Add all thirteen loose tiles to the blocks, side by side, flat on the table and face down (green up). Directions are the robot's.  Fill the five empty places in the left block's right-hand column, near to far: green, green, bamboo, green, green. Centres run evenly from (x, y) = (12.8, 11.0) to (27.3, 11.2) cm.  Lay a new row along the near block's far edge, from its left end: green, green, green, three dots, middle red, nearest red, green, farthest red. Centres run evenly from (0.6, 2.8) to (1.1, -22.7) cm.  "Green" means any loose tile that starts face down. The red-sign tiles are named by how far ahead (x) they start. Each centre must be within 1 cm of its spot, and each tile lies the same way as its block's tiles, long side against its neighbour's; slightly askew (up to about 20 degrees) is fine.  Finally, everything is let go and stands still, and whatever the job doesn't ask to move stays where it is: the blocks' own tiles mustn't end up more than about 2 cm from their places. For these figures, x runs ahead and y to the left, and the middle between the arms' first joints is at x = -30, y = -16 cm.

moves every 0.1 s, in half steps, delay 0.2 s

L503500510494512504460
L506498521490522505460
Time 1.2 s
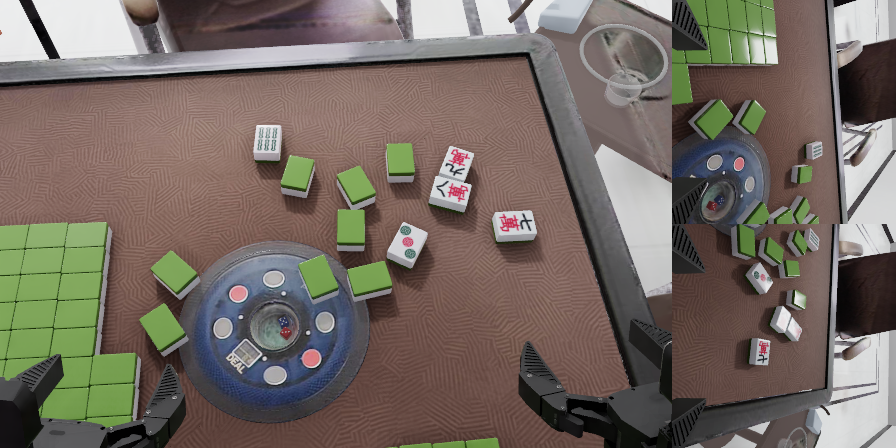C561 R562662310482558579598501521108e608641189 L447666305507559580600501490108e431651178

L501504538491526507460
L505518544489526507474e411482583
L507530541487526509490e410470579
L499530538487524509500
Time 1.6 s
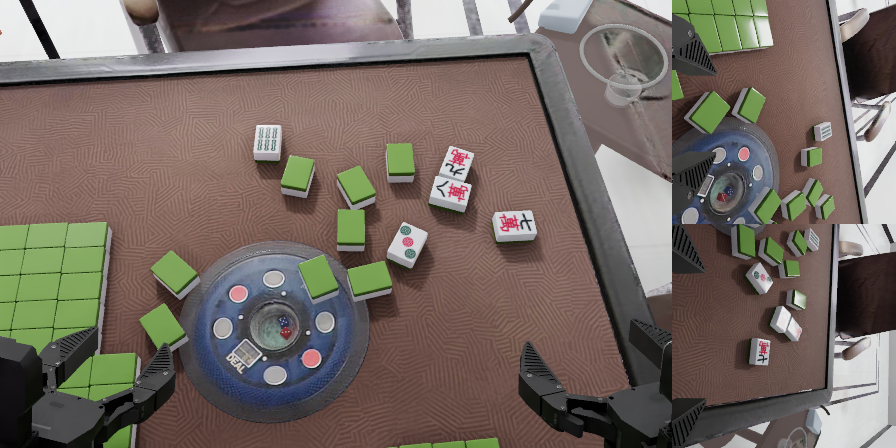C561 R562662310482558579598501521108e608641189 L449668309518565574597503474069e421651189

L504518520492516503500
L503512516494516504500
L509518517490524505500
L499512514494516506500e449458538
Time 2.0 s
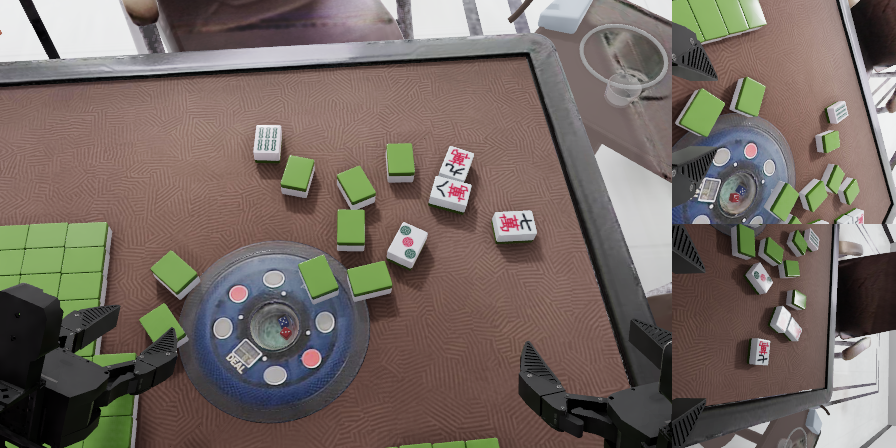C561 R562662310482558579598501521108e608641189 L450672315526571565591504459063e407645202

L501510510492516505500e451452536
L501516510487522507500
L497508512494514506500
L497508508494516506500
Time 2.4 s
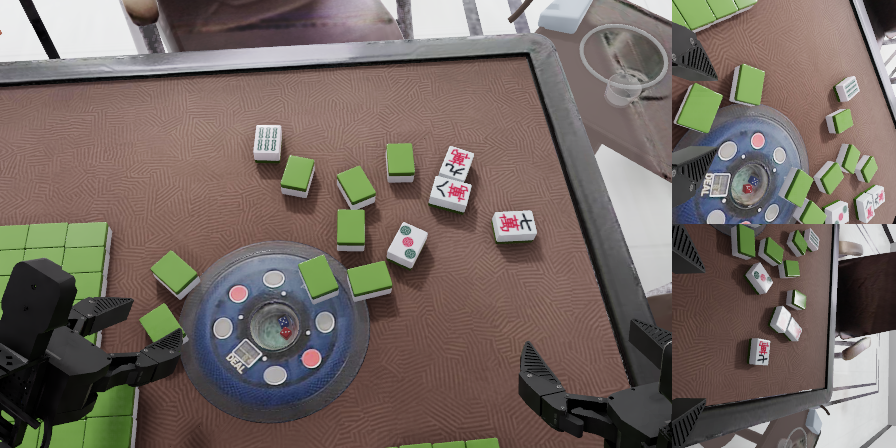C561 R562662310482558579598501521108e608641189 L451675317532577556584504446063e398637210

L504512504490524505500
L497512510487526507500
L502514506487526507500e476446554
L497512508489526509500
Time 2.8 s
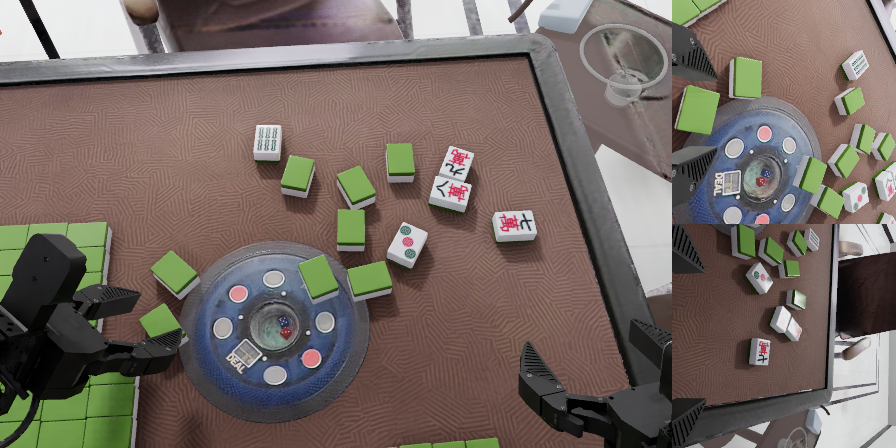C561 R562662310482558579598501521108e608641189 L452677318537581545575503434063e391628219

L496512506487526509500
L500506504492516505500
L498502504
hold
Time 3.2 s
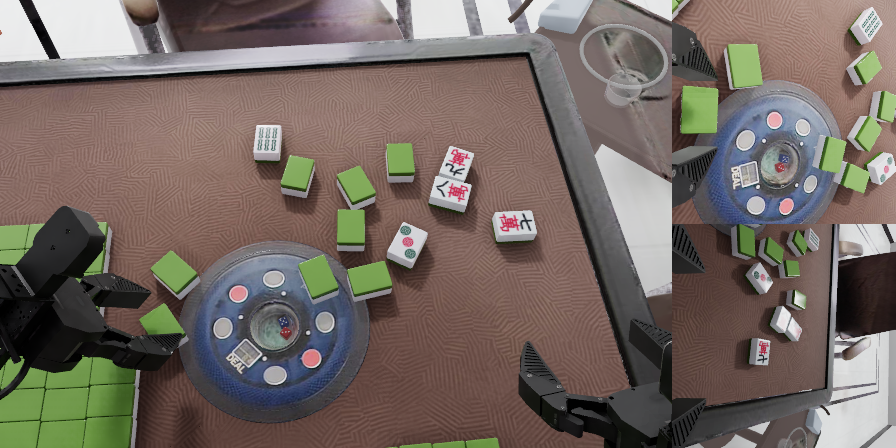C561 R562662310482558579598501521108e608641189 L452679319540586531562500421063e389620228

hold
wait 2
L498518502
L498534504500502500500
L502538498
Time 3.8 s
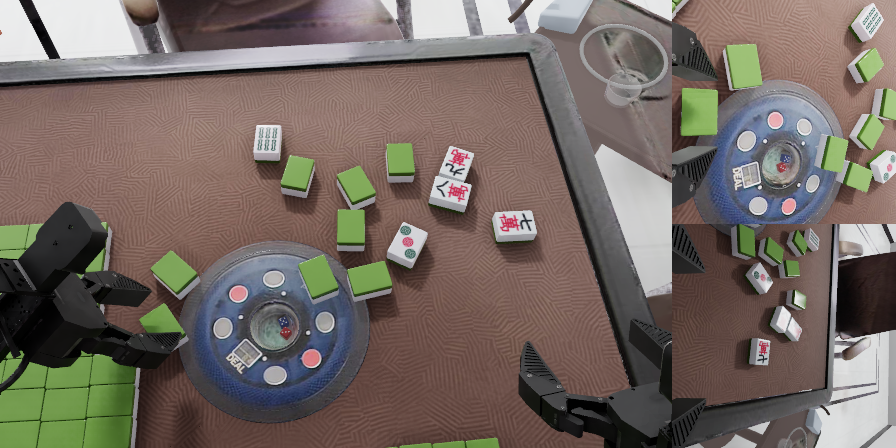C561 R562662310482558579598501521108e608641189 L451680320539587530561500421063e389619229

L504528496
L504516498500502498489
L502510500500500500489
L502506498500500500460
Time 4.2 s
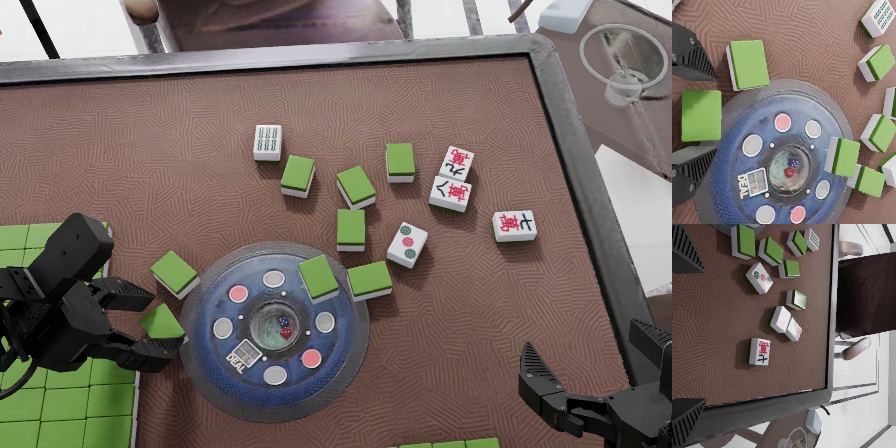C561 R562662310482558579598501521108e608641189 L451685320540587530560500420062e389620229

L502502498500500500460
L502486498500500500460
L500472498500500500460
L500448504502500500460
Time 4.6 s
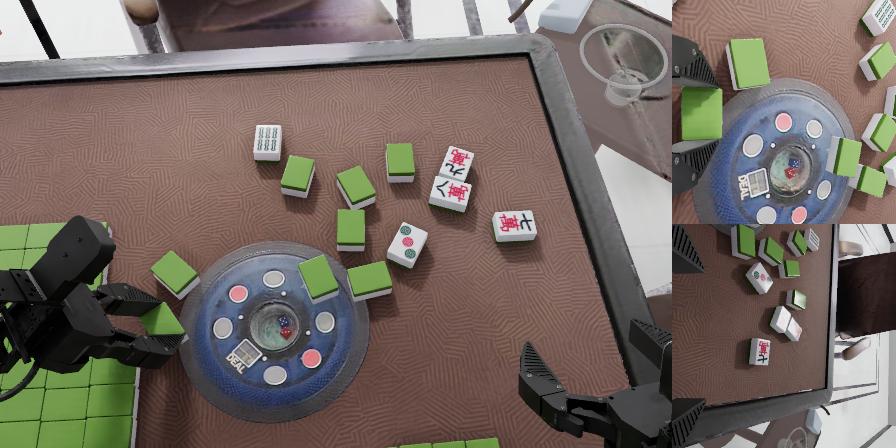C561 R562662310482558579598501521108e608641189 L451686320540587530560500420049e389620229

L500434504
L502454504
L502482504
hold
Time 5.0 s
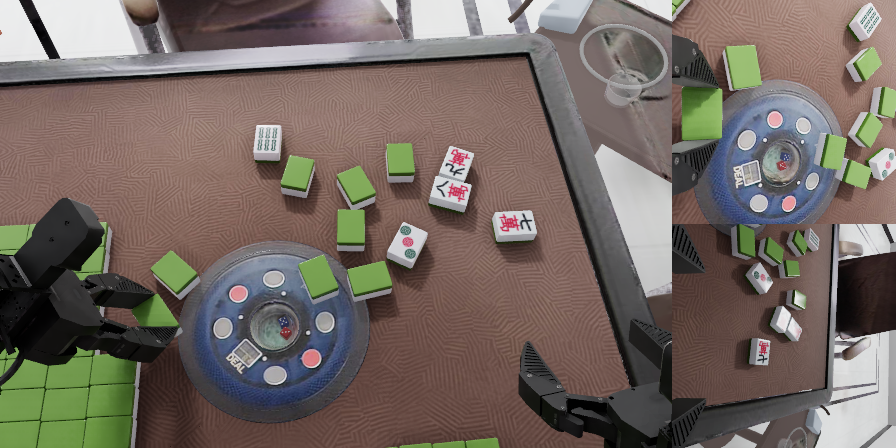C561 R562662310482558579598501521108e608641189 L451677320540587530560500420049e388618230

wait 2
L505488490500510500490
L508478481500522498490
L511480465500526500490
L516488451500524502490
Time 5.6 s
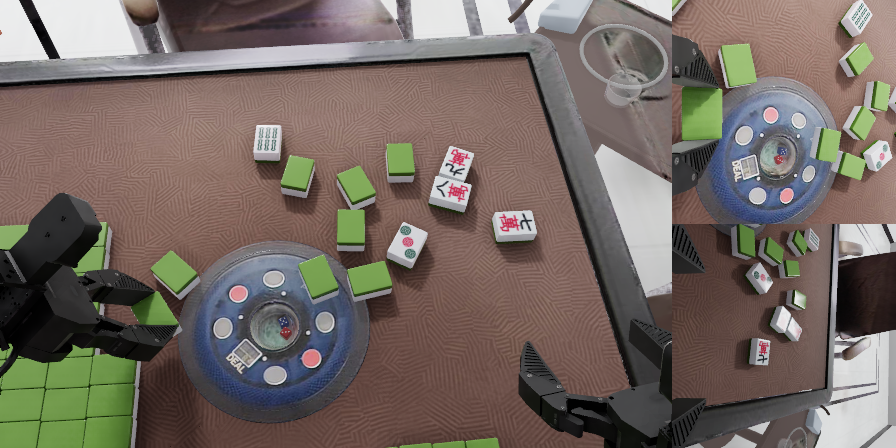C561 R562662310482558579598501521108e608641189 L452674318542587528555500417049e387616229

L520494443500526500490
L519500439500526500490
L517508439500526502490
L519510439500526500490
